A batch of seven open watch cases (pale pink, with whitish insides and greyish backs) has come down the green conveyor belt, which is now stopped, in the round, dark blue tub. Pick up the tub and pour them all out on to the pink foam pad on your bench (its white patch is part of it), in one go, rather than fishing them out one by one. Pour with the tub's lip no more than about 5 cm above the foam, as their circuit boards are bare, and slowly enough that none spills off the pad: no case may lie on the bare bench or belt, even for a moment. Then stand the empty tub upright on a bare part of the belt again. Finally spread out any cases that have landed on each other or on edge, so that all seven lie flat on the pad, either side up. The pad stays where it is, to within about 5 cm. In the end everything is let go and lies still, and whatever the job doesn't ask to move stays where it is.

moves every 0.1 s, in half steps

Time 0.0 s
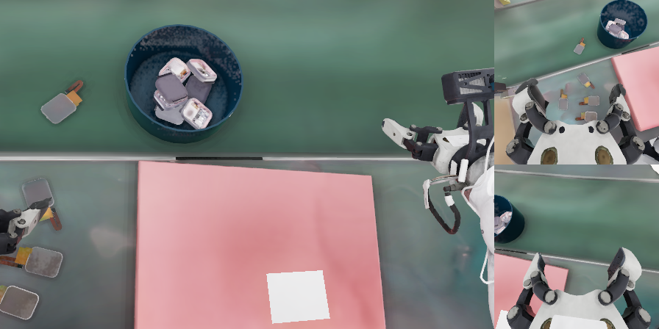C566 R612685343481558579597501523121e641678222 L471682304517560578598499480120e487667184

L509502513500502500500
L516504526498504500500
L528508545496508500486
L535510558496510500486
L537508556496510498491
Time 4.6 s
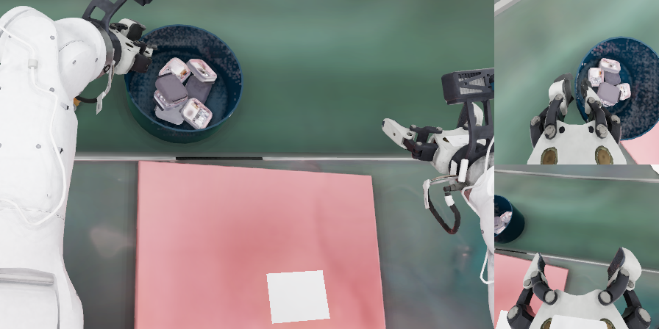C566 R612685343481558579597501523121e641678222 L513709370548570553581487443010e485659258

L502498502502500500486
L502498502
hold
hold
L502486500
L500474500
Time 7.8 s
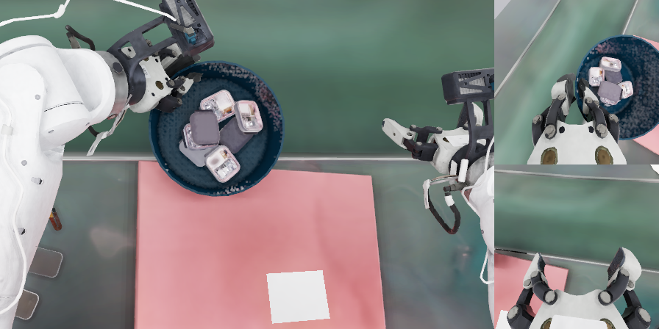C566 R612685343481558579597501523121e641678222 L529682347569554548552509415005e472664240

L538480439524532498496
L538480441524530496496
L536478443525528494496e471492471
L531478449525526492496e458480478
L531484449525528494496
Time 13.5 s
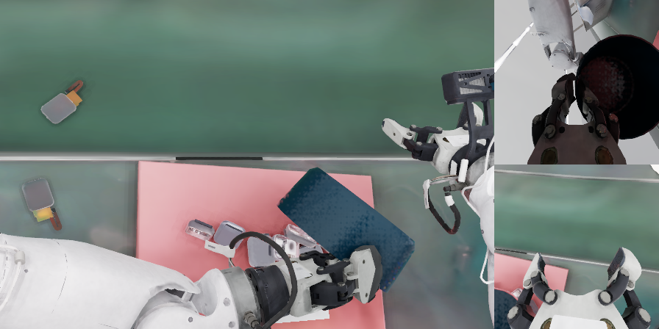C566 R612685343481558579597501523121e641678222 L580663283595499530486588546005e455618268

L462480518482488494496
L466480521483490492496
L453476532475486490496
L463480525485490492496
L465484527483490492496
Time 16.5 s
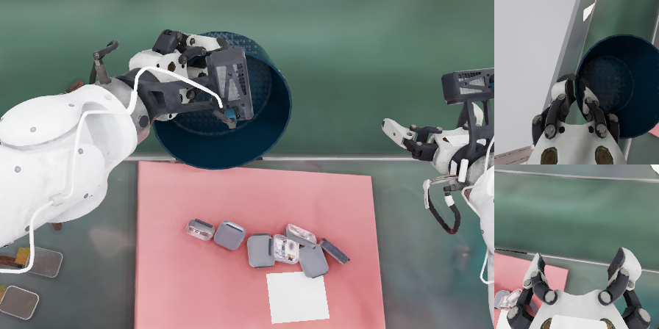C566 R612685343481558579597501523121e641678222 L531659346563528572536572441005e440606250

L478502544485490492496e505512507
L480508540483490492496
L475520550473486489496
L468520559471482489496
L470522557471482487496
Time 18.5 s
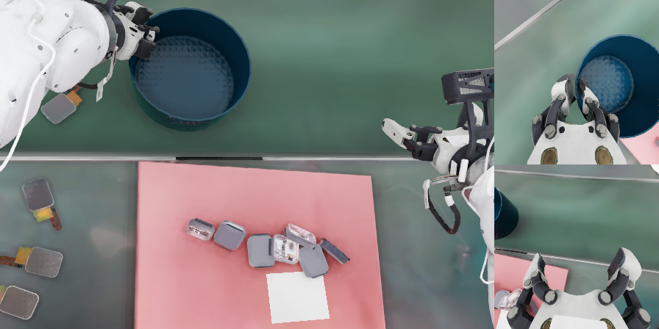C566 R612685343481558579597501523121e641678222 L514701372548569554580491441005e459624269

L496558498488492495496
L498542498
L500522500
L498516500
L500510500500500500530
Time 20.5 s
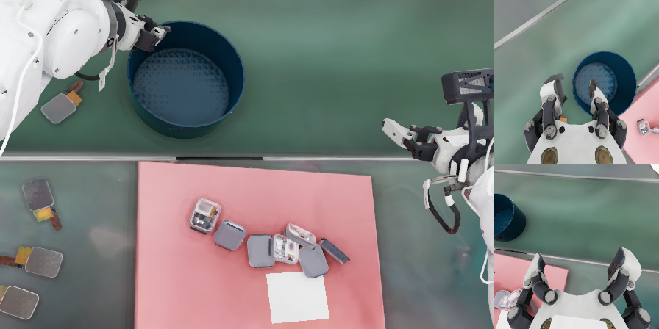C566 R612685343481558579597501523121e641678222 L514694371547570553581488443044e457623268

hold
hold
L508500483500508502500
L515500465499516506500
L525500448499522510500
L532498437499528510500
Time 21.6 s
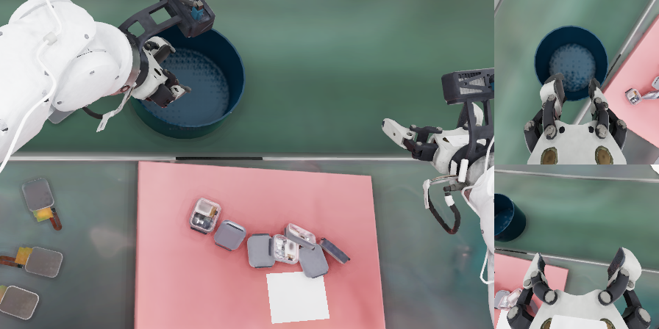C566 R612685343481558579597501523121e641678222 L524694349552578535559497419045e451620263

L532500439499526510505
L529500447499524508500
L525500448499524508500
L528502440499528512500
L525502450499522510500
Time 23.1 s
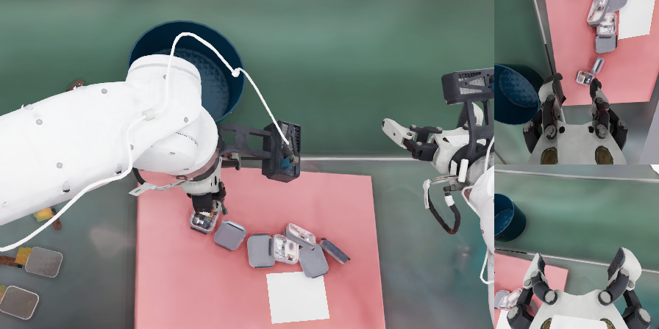C566 R612685343481558579597501523121e641678222 L542698311542591500497502400049e454619266

L520504460501522508500
L522506456499524508500
L512504475499514506500e511510507
L510502483499510506500e510510505
L512502477500512504500
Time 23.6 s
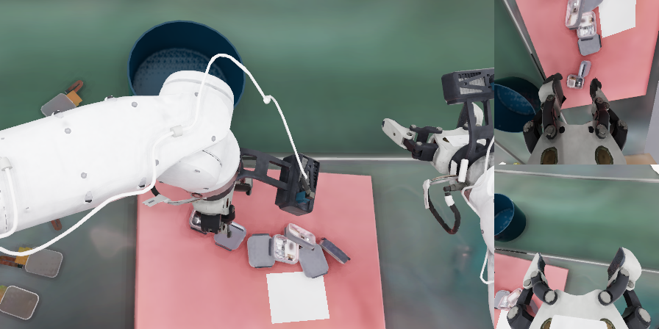C566 R612685343481558579597501523121e641678222 L545699303536593495482501402049e457620268

L514502477500512502500
L510504483500510504500
L508504485500508504500
L507502487500508502500
L505500488500506502500
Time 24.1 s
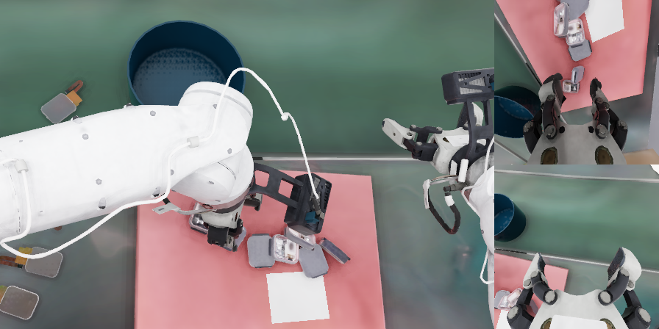C566 R612685343481558579597501523121e641678222 L547700299533594492475500403049e459620270

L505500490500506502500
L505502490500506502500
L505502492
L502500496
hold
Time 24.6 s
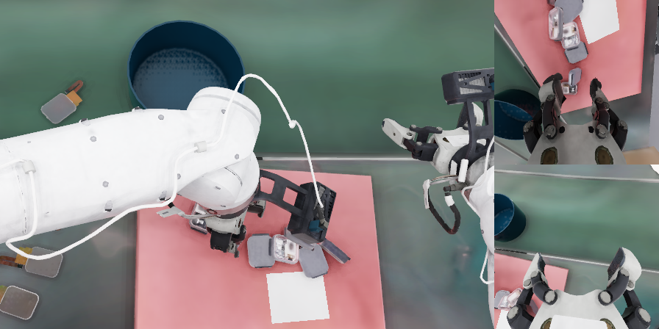C566 R612685343481558579597501523121e641678222 L548700297532594491472500404049e460621271

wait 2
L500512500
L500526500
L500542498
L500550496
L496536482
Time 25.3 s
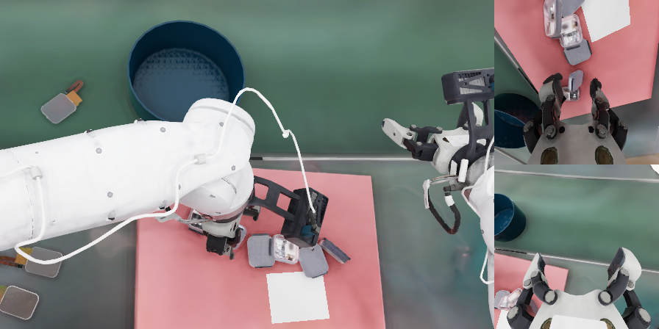C566 R612685343481558579597501523121e641678222 L548707297531595491472500404049e460624270

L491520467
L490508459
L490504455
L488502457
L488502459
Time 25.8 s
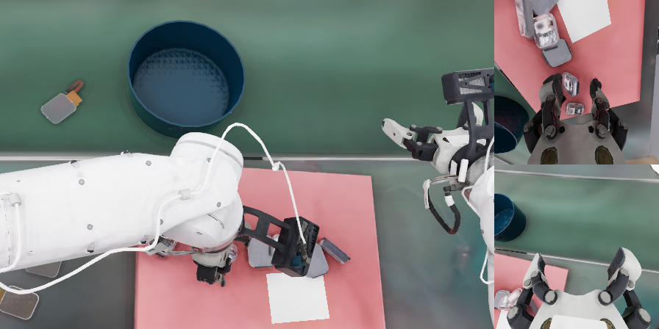C566 R612685343481558579597501523121e641678222 L545709288532594491472500404049e457625267

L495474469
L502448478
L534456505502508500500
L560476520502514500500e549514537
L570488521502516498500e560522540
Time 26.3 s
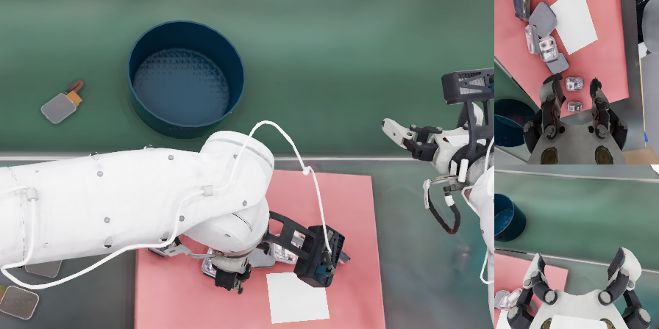C566 R612685343481558579597501523121e641678222 L552701286530595489466499406049e461624270

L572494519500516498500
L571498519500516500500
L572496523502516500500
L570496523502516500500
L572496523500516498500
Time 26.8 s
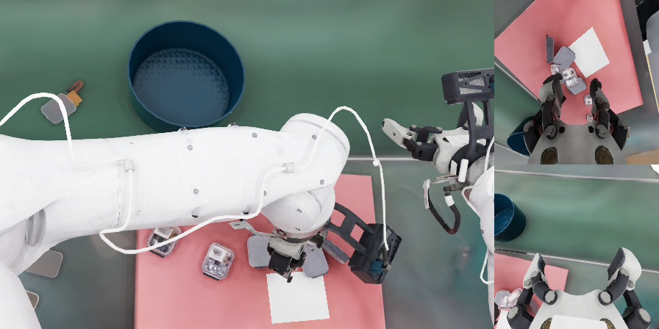C566 R612685343481558579597501523121e641678222 L570701290528595484452500412049e478626279

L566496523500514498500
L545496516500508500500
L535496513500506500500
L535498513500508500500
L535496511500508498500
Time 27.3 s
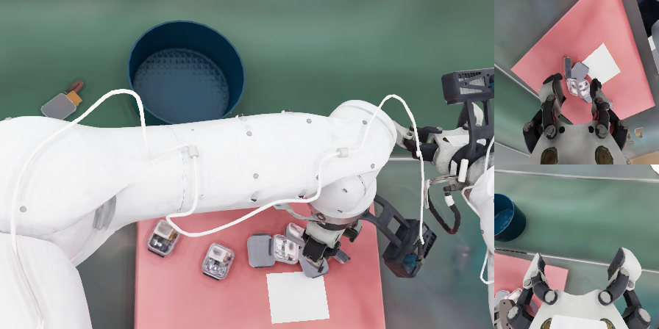C566 R612685343481558579597501523121e641678222 L581701293527595481444499417049e490625283

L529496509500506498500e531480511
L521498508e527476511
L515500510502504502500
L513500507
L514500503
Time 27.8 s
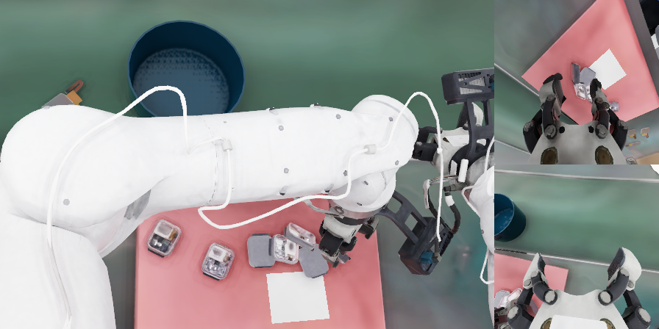C566 R612685343481558579597501523121e641678222 L586700295526595481442500419049e496622285

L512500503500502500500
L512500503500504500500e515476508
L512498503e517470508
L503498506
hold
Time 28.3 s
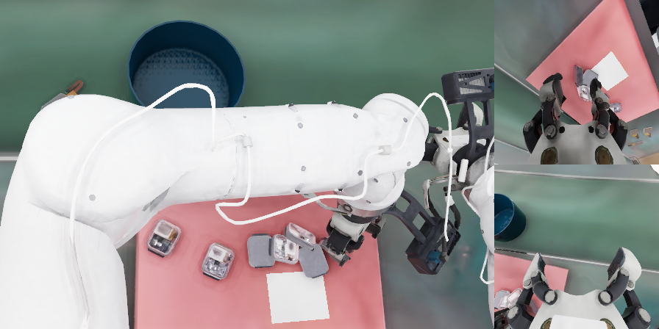C566 R612685343481558579597501523121e641678222 L588700295526595481440500420049e499619286

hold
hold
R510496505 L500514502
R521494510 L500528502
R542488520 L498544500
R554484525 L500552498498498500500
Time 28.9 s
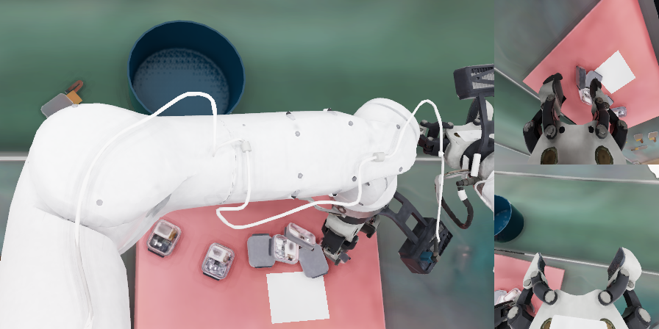C566 R617684345480558579597501524121e643678225 L588706297526595481440500420049e501622285

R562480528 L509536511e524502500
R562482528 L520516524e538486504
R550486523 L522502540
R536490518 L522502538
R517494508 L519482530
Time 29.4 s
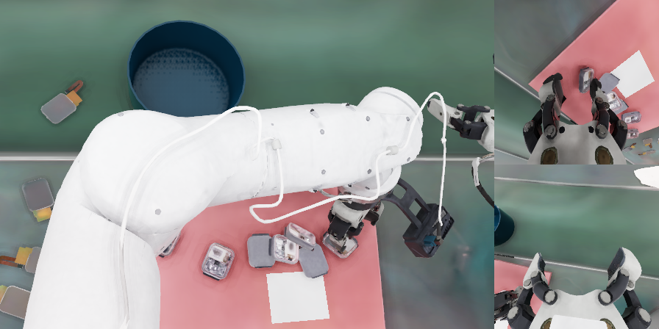C566 R628681351480558579597501523121e647677230 L592709302526595481441500419049e508622285

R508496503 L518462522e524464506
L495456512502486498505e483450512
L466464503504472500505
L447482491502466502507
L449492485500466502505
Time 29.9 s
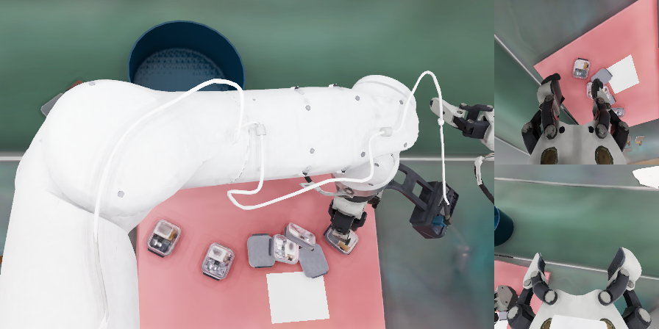C566 R629680351481558579597501523121e648677230 L588701304530594487460501408056e501613287

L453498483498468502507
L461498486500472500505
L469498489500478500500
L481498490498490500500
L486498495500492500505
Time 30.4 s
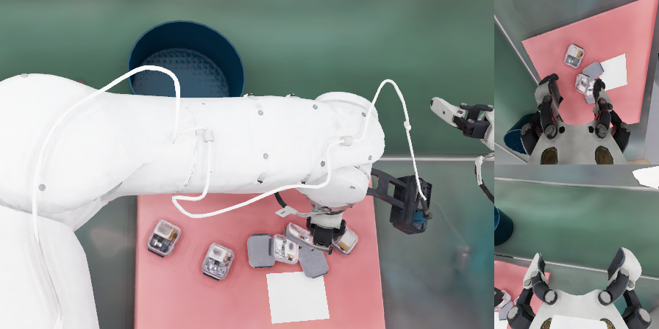C566 R629680351481558579597501523121e648677230 L581700302532594493479500402062e490612286

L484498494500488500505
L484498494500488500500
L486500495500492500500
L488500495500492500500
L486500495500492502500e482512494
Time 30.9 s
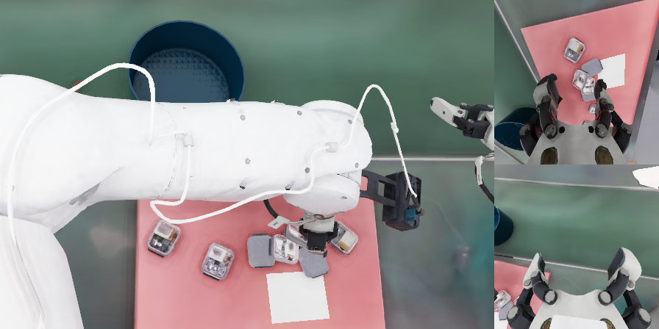C566 R629680351481558579597501523121e648677230 L577700301532595497488501401066e486612285

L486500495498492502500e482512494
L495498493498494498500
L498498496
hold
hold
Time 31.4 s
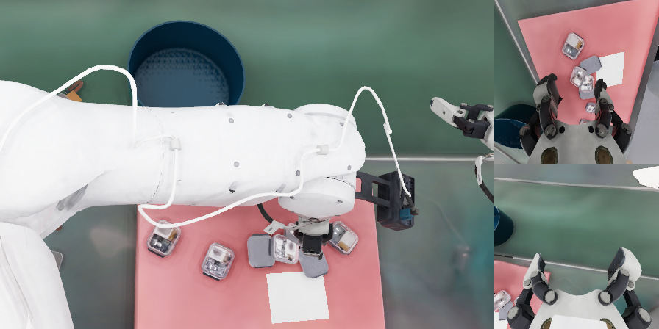C566 R629680351481558579597501523121e648677230 L576700300533594497491500400066e484614284

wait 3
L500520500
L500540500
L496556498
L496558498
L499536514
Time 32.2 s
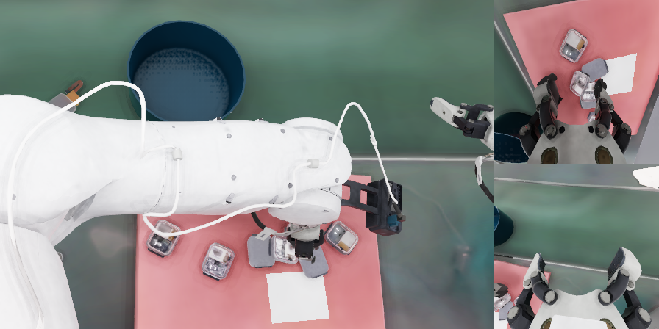C566 R629680351481558579597501523121e648677230 L576709301533594498491500400066e485619284

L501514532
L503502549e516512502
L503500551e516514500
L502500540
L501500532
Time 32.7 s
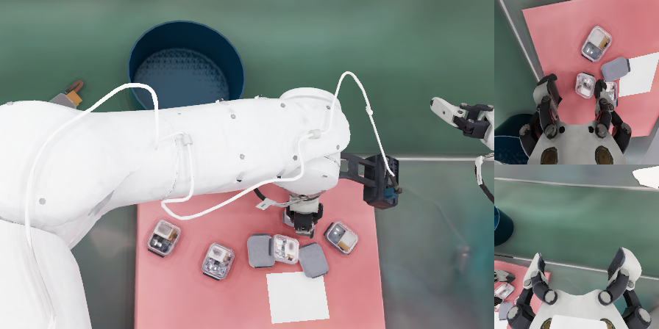C566 R629680351481558579597501523121e648677230 L577711311533594497491500400066e488621284

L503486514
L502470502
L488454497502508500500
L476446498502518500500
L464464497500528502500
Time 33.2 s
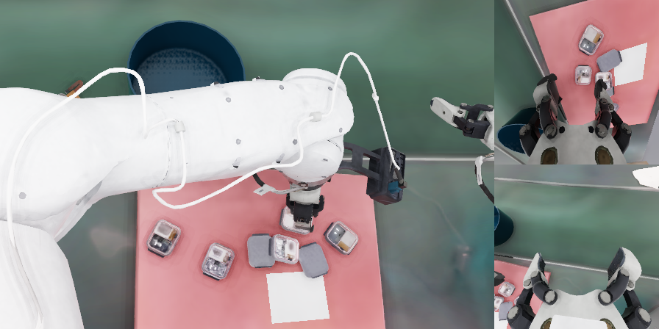C566 R629680351481558579597501523121e648677230 L574702310533594493482499402066e486617284

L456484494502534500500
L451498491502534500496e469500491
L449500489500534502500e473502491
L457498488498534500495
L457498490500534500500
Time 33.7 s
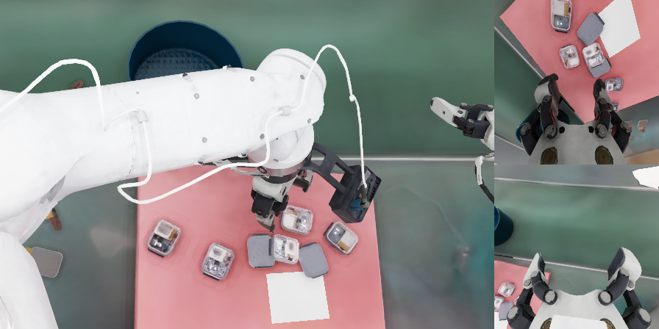C566 R629680351481558579597501523121e648677230 L563701308529595485454500411062e479615283

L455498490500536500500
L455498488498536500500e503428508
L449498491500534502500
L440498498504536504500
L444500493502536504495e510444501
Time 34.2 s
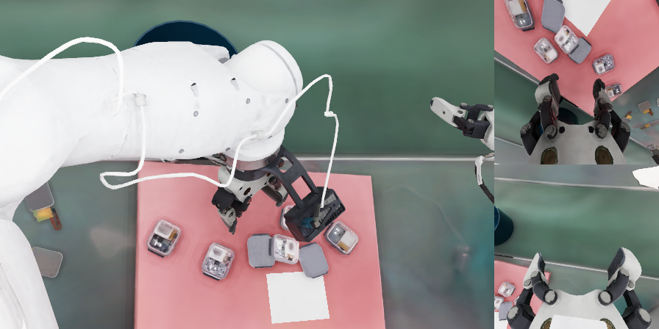C566 R629680351481558579597501523121e648677230 L551701304523594475425501434060e479601283

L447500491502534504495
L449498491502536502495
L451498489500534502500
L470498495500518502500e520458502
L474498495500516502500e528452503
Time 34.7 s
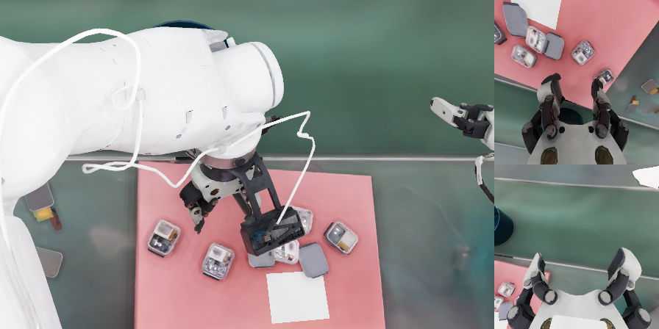C566 R629680351481558579597501523121e648677230 L541700302515594470410501456054e480594283

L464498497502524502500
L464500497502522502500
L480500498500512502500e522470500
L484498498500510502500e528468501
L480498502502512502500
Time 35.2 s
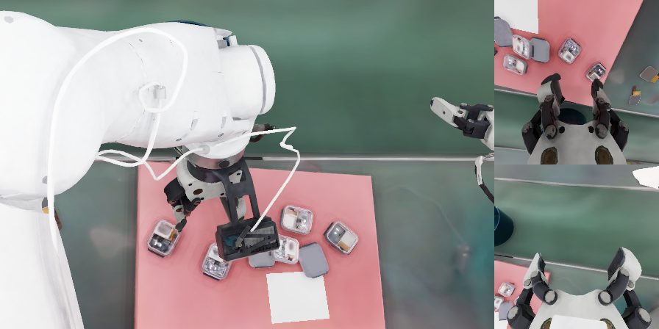C566 R629680351481558579597501523121e648677230 L535700301510594468405500470054e485587283

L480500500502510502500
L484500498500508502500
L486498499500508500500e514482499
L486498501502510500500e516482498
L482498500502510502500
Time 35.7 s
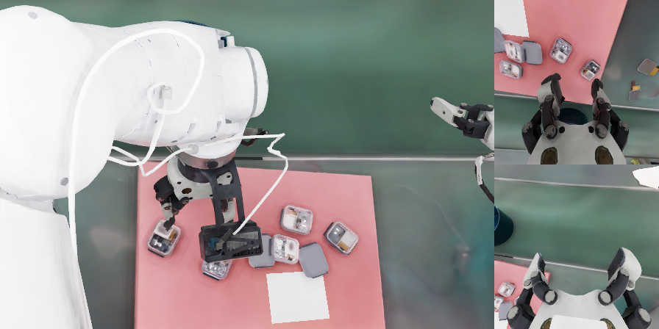C566 R629680351481558579597501523121e648677230 L532700300508594468402501478054e487584283

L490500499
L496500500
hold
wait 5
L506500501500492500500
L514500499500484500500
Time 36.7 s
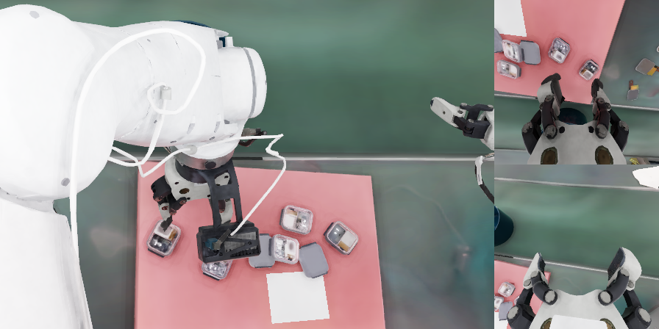C566 R629680351481558579597501523121e648677230 L531700300507595468403500478054e487583283

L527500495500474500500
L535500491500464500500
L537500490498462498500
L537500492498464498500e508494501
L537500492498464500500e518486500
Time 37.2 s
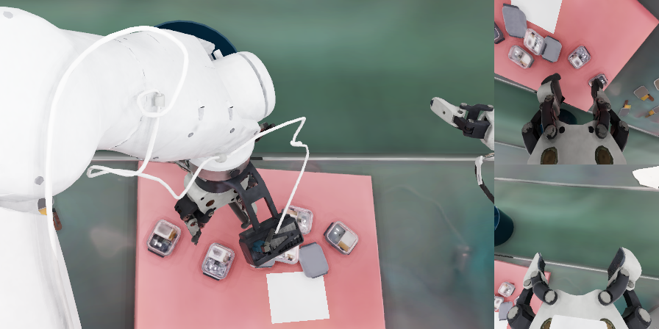C566 R629680351481558579597501523121e648677230 L541700299519594472416500445054e485585282

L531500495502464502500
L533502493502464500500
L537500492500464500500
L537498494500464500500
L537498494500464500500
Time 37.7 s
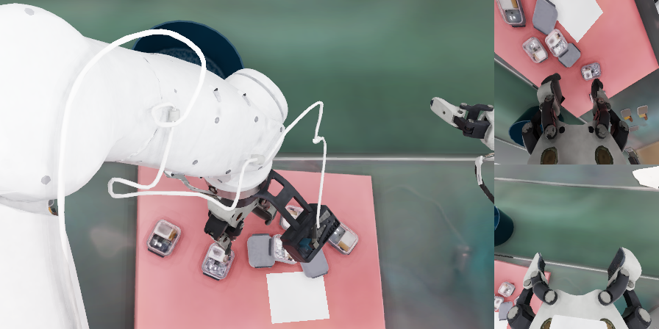C566 R629680351481558579597501523121e648677230 L550700297526595481440500420054e487583282

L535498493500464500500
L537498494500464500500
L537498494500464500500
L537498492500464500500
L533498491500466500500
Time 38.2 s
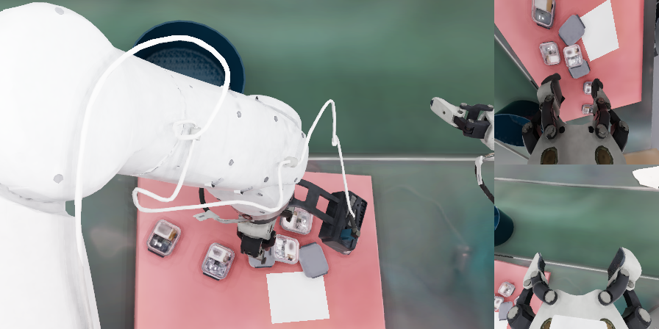C566 R629680351481558579597501523121e648677230 L559700296531595491472500404054e489582283

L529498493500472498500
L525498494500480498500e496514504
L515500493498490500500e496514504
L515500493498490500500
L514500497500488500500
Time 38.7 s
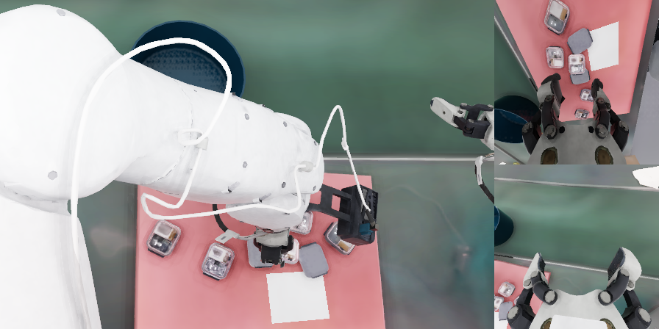C566 R629680351481558579597501523121e648677230 L563700296532595496488500401054e489584283

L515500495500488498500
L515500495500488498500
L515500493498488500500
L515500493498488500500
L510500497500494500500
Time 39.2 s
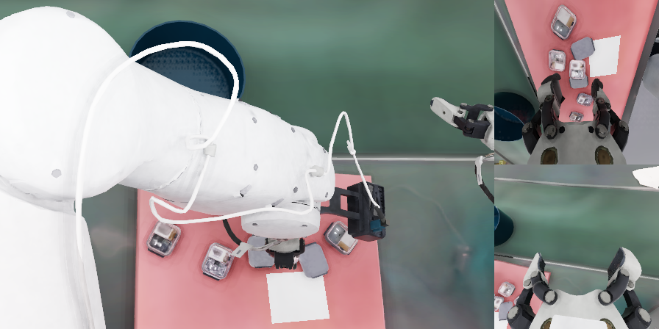C566 R629680351481558579597501523121e648677230 L566700295532595500498500400054e490585284

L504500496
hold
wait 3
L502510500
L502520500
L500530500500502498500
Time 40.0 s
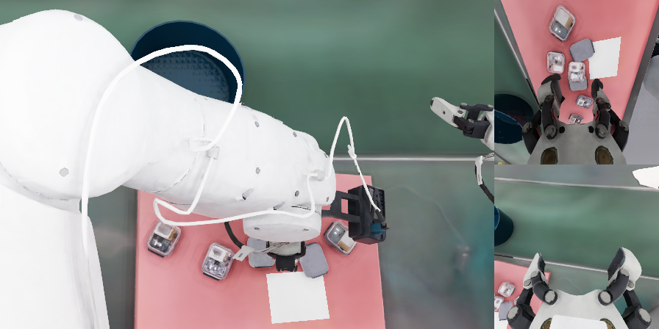C566 R629680351481558579597501523121e648677230 L567703295533595500498500400054e491587284

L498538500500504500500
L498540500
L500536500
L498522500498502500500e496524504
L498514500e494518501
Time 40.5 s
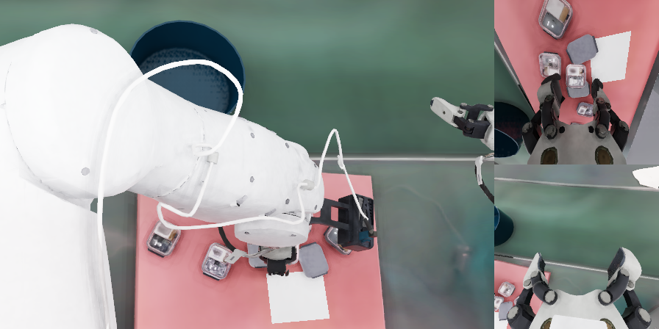C566 R629680351481558579597501523121e648677230 L566710295532595499495500400054e493592286

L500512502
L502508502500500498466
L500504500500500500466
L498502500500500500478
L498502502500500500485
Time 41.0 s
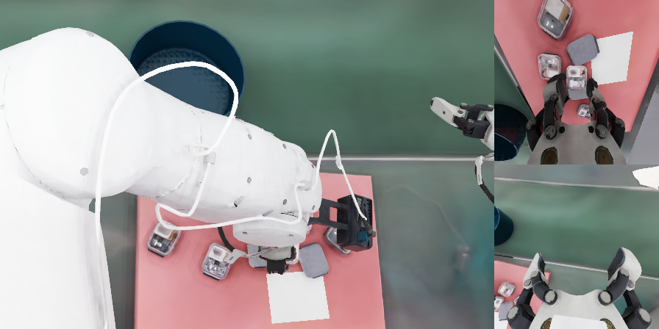C566 R629680351481558579597501523121e648677230 L567711295533594498495500400036e493594286

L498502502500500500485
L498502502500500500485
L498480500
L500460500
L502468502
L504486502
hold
